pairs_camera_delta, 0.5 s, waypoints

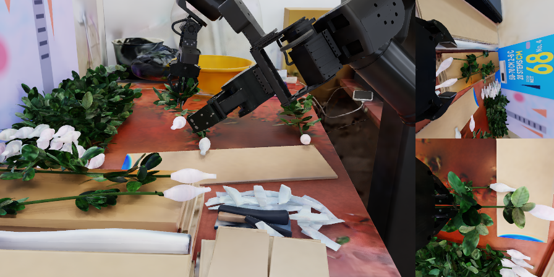R -82 -113 1269, -15 93 34, -98 -10 -15, 6. L -18 -32 710, -79 45 41, 29 -32 90, 102. Camera 452, 0 -94 -34

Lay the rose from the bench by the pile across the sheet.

R: position x=+19 y=+83 z=-5 rotation rx=-0.5 ry=-1.7 rz=-1.2 grip=-3 | L: position x=-41 y=+8 z=+57 rotation rx=+0.5 ry=-7.0 rz=-3.1 grip=-47
